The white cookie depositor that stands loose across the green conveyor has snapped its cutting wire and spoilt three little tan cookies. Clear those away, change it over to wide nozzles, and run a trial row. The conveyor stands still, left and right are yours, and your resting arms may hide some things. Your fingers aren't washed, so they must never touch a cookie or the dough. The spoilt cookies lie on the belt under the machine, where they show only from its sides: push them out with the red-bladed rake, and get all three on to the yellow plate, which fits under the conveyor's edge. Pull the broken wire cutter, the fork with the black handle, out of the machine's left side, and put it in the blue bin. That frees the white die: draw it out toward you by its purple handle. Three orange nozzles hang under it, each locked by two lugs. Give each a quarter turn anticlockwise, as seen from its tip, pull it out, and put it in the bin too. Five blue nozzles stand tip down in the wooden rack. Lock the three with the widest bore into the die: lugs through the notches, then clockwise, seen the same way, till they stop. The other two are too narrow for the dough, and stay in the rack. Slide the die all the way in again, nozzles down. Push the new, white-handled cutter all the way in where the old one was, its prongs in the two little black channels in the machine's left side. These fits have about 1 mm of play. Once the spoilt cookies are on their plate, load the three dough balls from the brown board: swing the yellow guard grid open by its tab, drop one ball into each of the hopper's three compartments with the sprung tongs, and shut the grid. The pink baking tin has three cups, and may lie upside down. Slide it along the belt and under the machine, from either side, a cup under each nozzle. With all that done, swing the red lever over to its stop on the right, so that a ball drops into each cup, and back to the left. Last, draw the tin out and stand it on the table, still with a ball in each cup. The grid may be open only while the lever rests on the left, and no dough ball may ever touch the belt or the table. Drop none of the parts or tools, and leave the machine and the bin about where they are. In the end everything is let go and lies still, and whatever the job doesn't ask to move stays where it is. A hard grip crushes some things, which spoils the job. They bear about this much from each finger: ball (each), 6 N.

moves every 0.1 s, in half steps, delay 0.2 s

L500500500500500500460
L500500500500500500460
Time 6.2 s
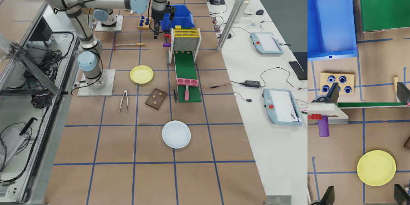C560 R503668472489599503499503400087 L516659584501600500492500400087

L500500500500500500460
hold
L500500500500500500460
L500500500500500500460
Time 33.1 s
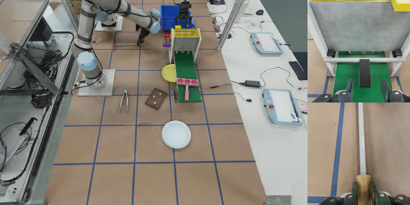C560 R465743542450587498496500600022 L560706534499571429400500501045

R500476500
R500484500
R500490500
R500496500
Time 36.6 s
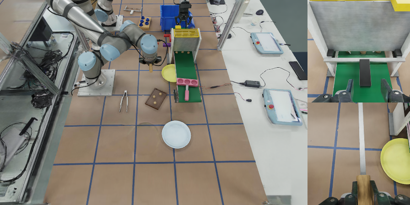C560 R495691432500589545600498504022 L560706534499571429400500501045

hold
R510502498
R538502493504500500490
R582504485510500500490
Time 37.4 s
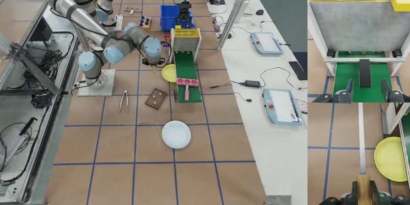C560 R501690429501588547600498502022 L560706534499571429400500501045

R698560489520502502490
R698580499520502502490
R692594509520502504490
R690608515520502504490
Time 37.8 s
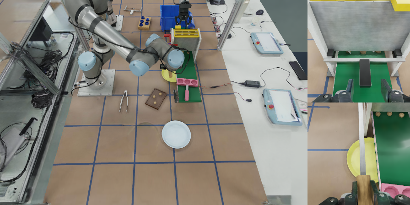C560 R529696426502583556600498500022 L560706534499571429400500501045

R672608521518502504490
R634592520516500504490
R588566516510500502490
R552540513506500502490
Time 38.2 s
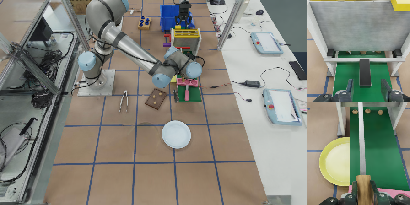C560 R549706426501578562600499499022 L560706534499571429400500501045

R526522510
R514512506
R508506504
R504504504
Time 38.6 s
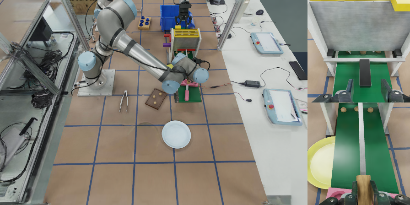C560 R560713428501576565600500498022 L560706534499571429400500501045

R502504504
hold
hold
hold
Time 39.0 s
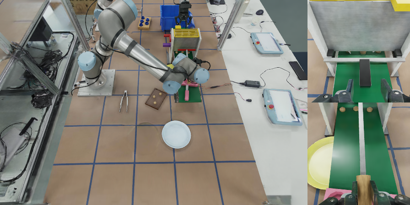C560 R560714428501576566600501498022 L560706534499571429400500501045

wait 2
R496500500484500500490
R492502502468500501490
R488502504454500501490
R488500508446500499490
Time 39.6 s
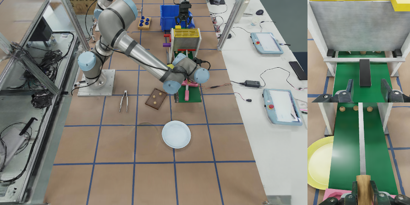C560 R560714429501576565600501499022 L560706534499571429400500501045

R490502514450500499490
R490502518454500499490
R494502528468500501490
R497502534480500500490
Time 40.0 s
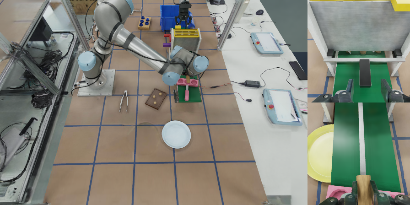C560 R559715430500588548600501499022 L560706534499571429400500501045

R499504540490500500490
R499504544
R499504546
R501504544
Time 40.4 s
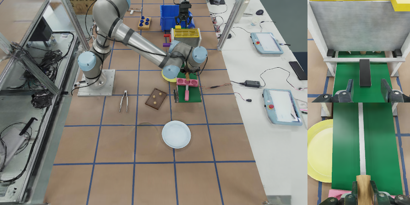C560 R558716434500592539600501499022 L560706534499571429400500501045

R501502546502500500490
R501502546
R501502548
R501502548
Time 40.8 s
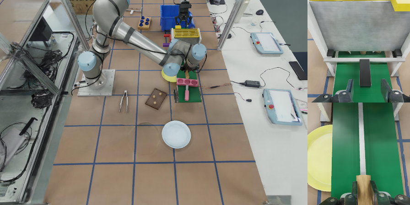C560 R558717439500592538600501499022 L560706534499571429400500501045

R501500550
R501500550502500498490
R501500550
R501500548
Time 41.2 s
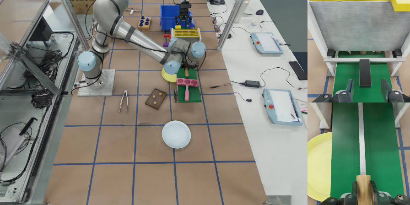C560 R558717445499592539600501499022 L560706534499571429400500501045

R501504542
R501510538502500500490
R500516524
R500524514
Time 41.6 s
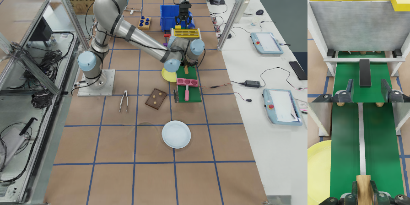C560 R558718451500592540600500499022 L560706534499571429400500501045

R500520494
R500512478498500500490
R499504464
R499498454494500500490
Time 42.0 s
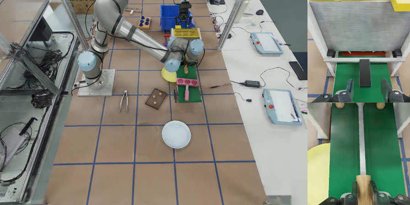C560 R558720453500592540600500499022 L560706534499571429400500501045

R499494450494500500490
R499492452494502500490
R501488450494502500490
R501484450492502500490
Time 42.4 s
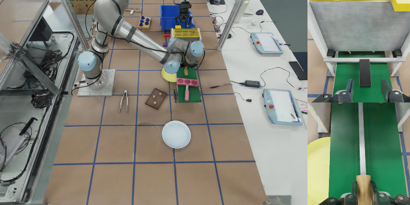C560 R558720449500592539600500499022 L560706534499571429400500501045

R501482450492500500490
R501482450492500500490
R499482450492500500490
R499480450490500500490
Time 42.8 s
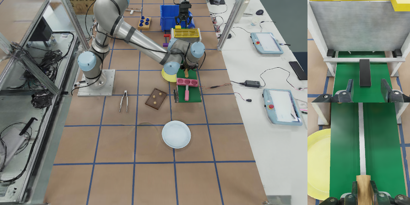C560 R558719443500593536600501499022 L560706534499571429400500501045

R499480450490500498490
R499478450490500498490
R499478450490500498490
R499478452490500500490
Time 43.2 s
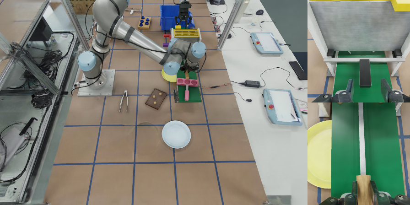C560 R558718438499594533600501499022 L560706534499571429400500501045

R497480454490502500490
R493480456490504500490
R485482462492508500490
R479484466494512500490
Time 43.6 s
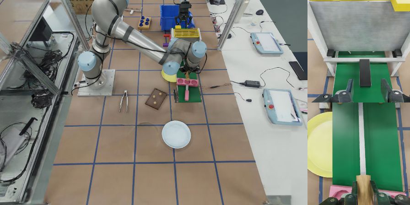C560 R558715432500596529600501499022 L560706534499571429400500501045

R472490472496518500490
R466492477496520500490
R460494481498524500490
R458496485498524500490
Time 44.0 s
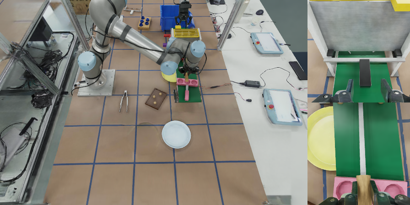C560 R556714428500596527600501495022 L560706534499571429400500501045

R458496489500524500490
R460496491500524500490
R464496493500520498490
R468496493500520498490
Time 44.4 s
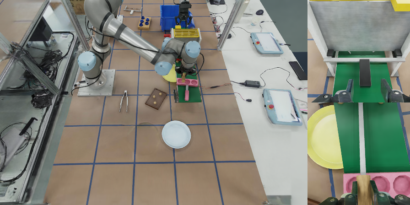C560 R551714426503597526599501485022 L560706534499571429400500501045

R470496495500518498490
R472498496500516500490
R474498496500514500490
R476498496500512500490
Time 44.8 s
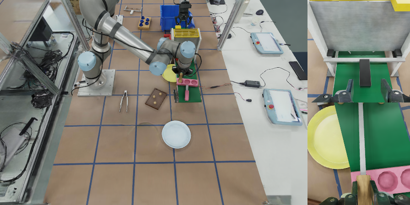C560 R547714426506597525597501477022 L560706534499571429400500501045

R480498496500512500490
R482496496500512500490
R484496498500510500490
R486496498500510500490
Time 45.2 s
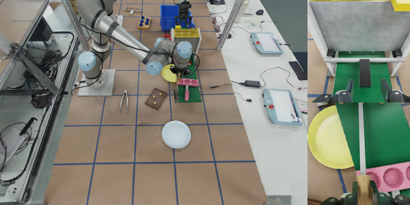C560 R544714426507597525596501471022 L560706534499571429400500501045

R486498498498508500490
R490498498498506500490
R490498496498506500490
R490498496
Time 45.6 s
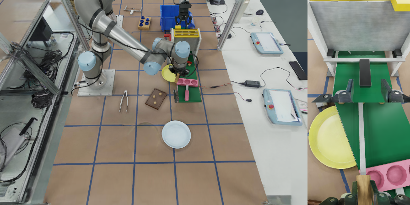C560 R542713426507597525595501468022 L560706534499571429400500501045

R490498496500506498490
R492496498
R492496498
R492496498500506500490
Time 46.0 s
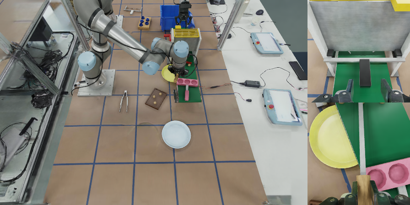C560 R541714426508597524594501466022 L560706534499571429400500501045

R492498498
R492498498
R492498498500506500490
R492498498
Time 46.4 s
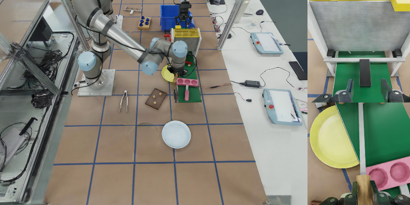C560 R540713426509597524593501464022 L560706534499571429400500501045

R492498498
R492498498500504500490
R494496498
R496496498
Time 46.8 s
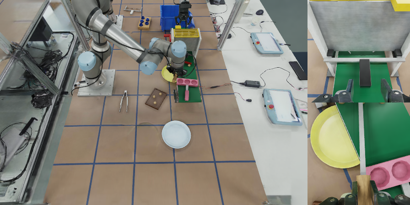C560 R539714426509597524593501463022 L560706534499571429400500501045

R498496498
R500498498
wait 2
R488498500500508498490
R476498502500514498490
R466498505500520498490
R460500505500522500490
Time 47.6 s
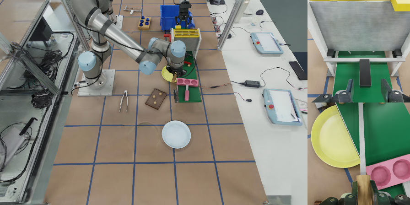C560 R538713426509597524592501461022 L560706534499571429400500501045

R456500507500524500490
R454500509500526500490
R454500511500526500490
R454500511500526500490
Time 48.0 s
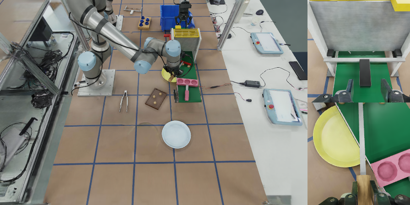C560 R533713426512597523588500452022 L560706534499571429400500501045

R454500513500526500490
R454502513500526500490
R454502515498526500490
R454502515498526500490
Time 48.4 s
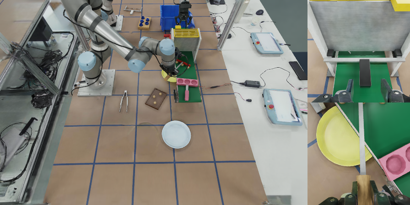C560 R528713428514597522582501443022 L560706534499571429400500501045

R456502517498526500490
R456500519500526500490
R456500523500528500490
R458500523500526500490
